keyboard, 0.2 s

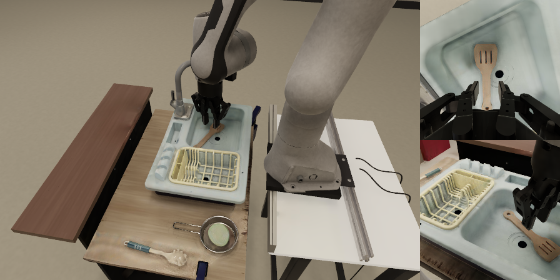R 9 598 674, 3 99 -12, 82 -9 -56, 32. Camera 688, 1 71 70, 100 -1 0

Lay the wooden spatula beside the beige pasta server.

> f1 x1
